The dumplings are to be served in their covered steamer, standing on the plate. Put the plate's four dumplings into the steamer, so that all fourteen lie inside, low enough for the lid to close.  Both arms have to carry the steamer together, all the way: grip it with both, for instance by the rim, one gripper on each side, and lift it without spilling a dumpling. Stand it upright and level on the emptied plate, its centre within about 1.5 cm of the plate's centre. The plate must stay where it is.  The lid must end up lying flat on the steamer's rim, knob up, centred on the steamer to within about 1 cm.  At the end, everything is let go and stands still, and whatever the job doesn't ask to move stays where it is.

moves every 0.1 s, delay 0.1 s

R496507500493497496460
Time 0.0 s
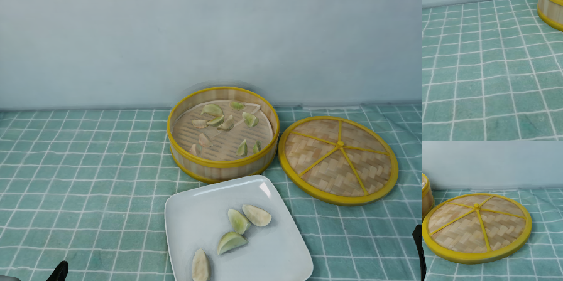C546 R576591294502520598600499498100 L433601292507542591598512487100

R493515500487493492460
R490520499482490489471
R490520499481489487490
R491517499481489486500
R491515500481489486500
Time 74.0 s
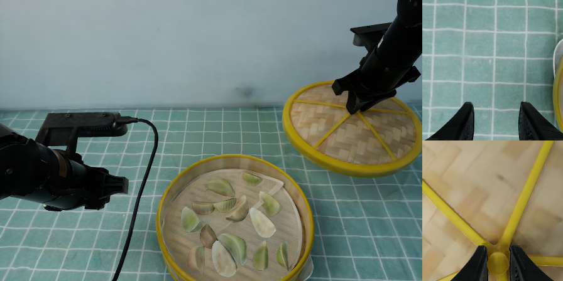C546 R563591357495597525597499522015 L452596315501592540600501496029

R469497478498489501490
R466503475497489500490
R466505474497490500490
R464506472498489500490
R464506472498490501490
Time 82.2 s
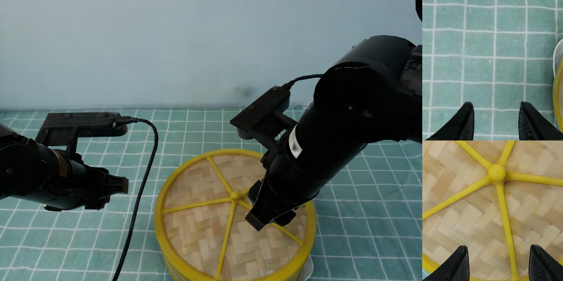C546 R516587304482597517568500573040 L452596315501592540600501496029

done
